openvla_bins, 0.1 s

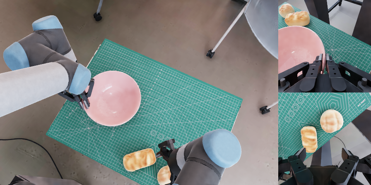R 73 226 765, -33 41 85, 29 90 -32, 76. L -187 38 899, 28 82 50, -96 29 6, 6. Camera 951, 0 -34 -94

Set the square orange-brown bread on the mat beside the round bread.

128 128 128 128 128 128 226 123 127 128 128 128 128 0
